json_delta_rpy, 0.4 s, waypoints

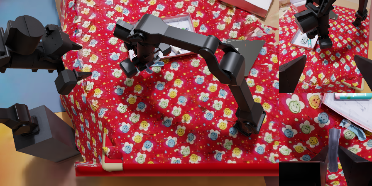R 203 -37 99, 0 1 -100, 56 -83 -1, 13. L 110 140 327, 28 -70 -65, -93 -38 1, 86. Camera -217 -28 934, 35 2 -94, 0 -100 -2

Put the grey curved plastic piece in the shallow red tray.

{"right": {"position": {"x": 113.6, "y": -39.6, "z": -18.3}, "rotation": {"roll": 1.5, "pitch": -1.1, "yaw": -12.5}, "grip": 0.00}, "left": {"position": {"x": -0.2, "y": 0.0, "z": 0.1}}}
